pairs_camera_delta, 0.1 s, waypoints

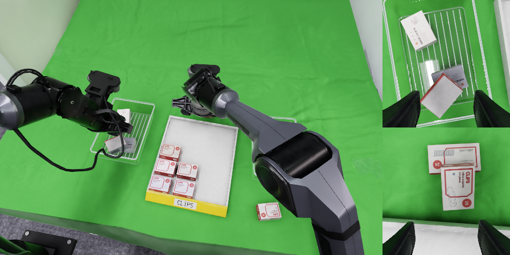R 36 -49 755, 6 16 99, 99 7 -8, 57. L -201 -6 662, 14 21 97, 93 31 -20, 48. Camera 689, 0 -52 -85

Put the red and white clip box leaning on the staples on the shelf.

R: position x=+11 y=-9 z=+4 rotation rx=-0.2 ry=+0.0 rz=+0.6 grip=+1 | L: position x=+0 y=+0 z=+0 rotation rx=+0.1 ry=+0.8 rz=-0.2 grip=+2
